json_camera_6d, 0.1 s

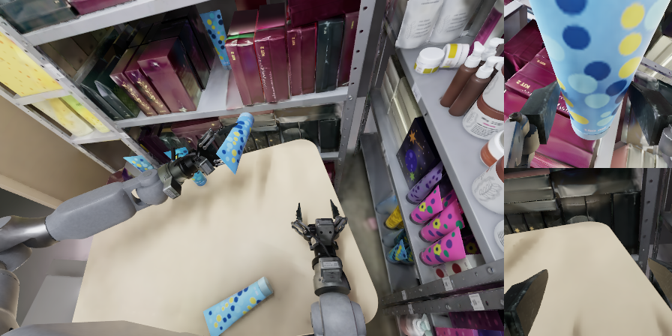R 186 102 664, 5 -67 74, 97 -14 -20, 88. L -35 -96 632, 85 -52 -8, 48 70 54, 57. Camera 728, -23 -53 -82
{"right": {"position": [0.186, 0.102, 0.664], "rotation": [-0.231, -0.727, -0.646, 0.971, -0.135, -0.195], "gripper": 0.088}, "left": {"position": [-0.035, -0.096, 0.632], "rotation": [0.222, 0.496, -0.840, 0.476, 0.696, 0.537], "gripper": 0.057}}

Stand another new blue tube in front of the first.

{"right": {"position": [0.186, 0.102, 0.664], "rotation": [-0.231, -0.727, -0.646, 0.971, -0.135, -0.195], "gripper": 0.088}, "left": {"position": [-0.046, -0.104, 0.635], "rotation": [0.220, 0.355, -0.909, 0.558, 0.718, 0.416], "gripper": 0.016}}
